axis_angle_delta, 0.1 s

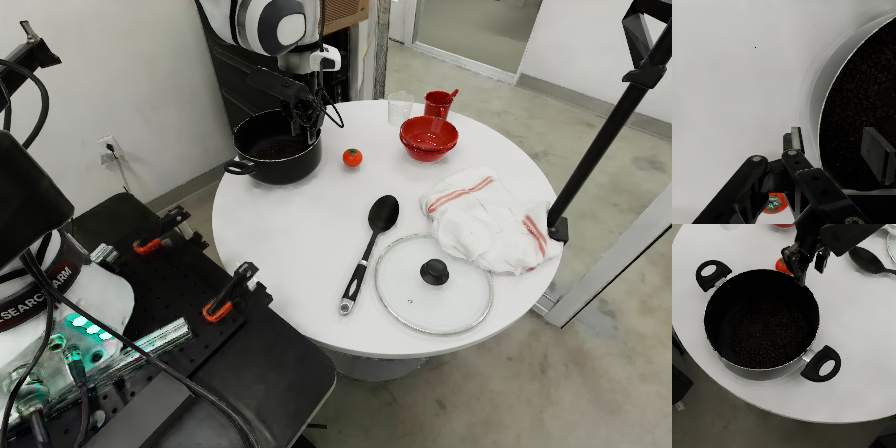R 568 93 160, -2 3 -100, 2 100 3, 49. Camera 63 -427 652, 49 42 -76, 62 -79 -4

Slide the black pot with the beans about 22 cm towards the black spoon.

position: 0.7 -0.1 -1.0; rotation: -0.81 -0.53 -0.24 2.1; gripper: 4.8
